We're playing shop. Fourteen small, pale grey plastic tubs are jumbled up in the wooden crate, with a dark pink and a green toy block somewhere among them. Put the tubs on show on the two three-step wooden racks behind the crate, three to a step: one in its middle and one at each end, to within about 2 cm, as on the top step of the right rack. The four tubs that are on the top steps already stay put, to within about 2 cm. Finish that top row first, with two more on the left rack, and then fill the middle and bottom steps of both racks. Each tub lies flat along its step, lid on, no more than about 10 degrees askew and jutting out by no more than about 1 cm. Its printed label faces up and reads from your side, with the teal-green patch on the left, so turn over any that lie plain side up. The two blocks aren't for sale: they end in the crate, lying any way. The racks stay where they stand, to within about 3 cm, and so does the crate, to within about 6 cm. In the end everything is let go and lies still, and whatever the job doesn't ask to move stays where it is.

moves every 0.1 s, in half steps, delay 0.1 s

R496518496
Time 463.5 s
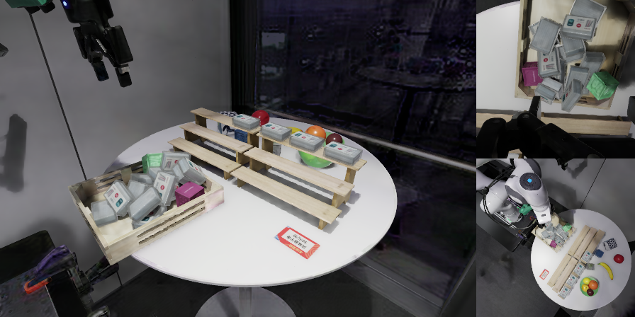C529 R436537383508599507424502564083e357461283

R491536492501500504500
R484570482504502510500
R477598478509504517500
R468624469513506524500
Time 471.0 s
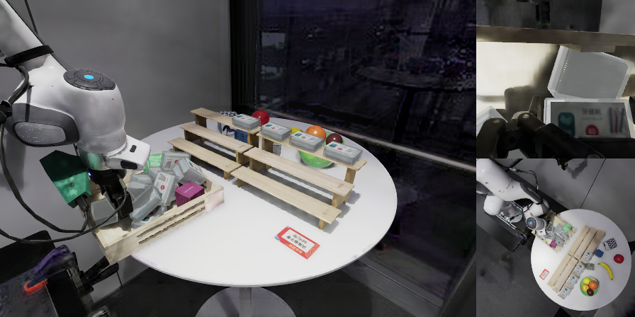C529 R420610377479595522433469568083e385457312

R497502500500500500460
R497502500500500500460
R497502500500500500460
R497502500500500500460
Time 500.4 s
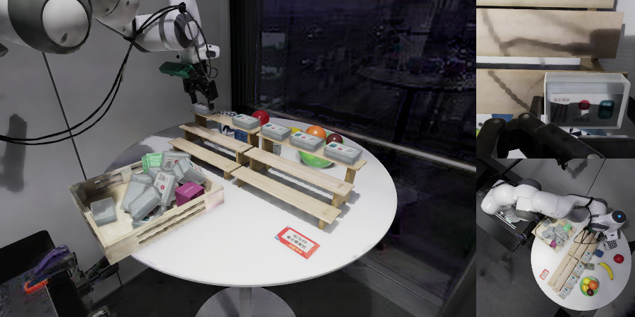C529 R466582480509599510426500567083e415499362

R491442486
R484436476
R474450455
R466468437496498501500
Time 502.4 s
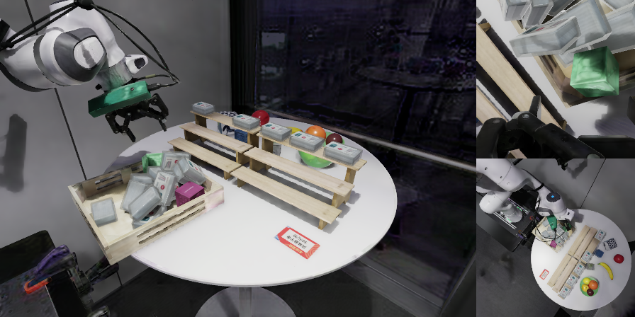C529 R436581416522595523407527477083e380457314

R459478444461388506500
R458478446465386511500
R457478447469384515500
R457480447476384519500
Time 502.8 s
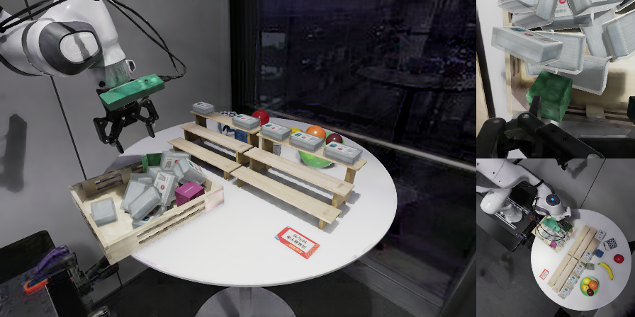C529 R430583402508599508440512421083e377456308

R457480447479384522500
R454482441485384522500e505498457
R451482439489386523500e503498450
R448484436496392521500
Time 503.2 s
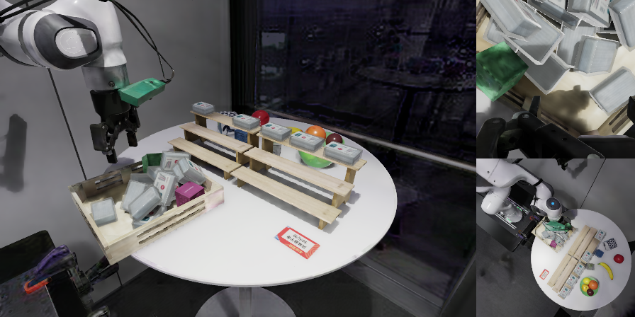C529 R426584392498600498487498401083e376456305

R448484433500398520500
R454484439503418517500
R458486448506434514500
R468492469507458510500
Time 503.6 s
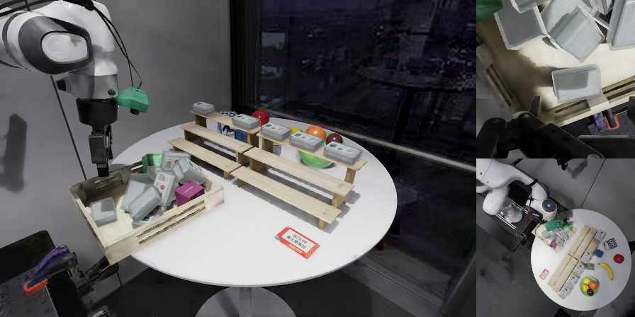C529 R419586380491599492534496406083e376456298

R479498488507474507500
R487492504506486506500
R496486518506492503500
R502480527507494501500
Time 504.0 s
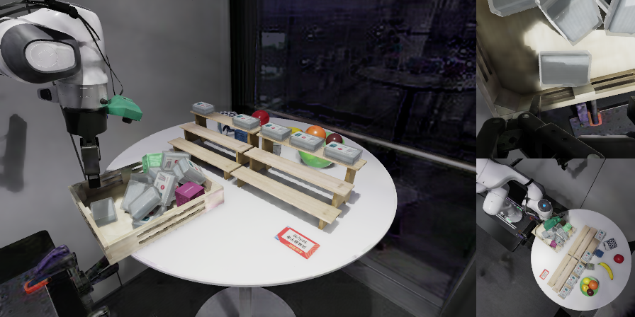C529 R415588374489599490546496411083e374456294

R505478530507494501500
R505478530507494501500
R505478530507496501500
R505478527506496503500
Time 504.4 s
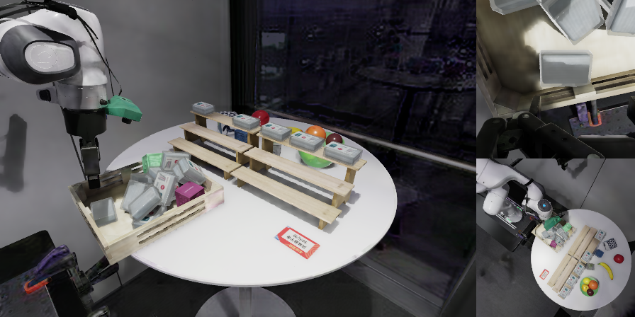C529 R415588374489599491548497412083e374456293

R505480521
R503486514
R499494504
R496500499
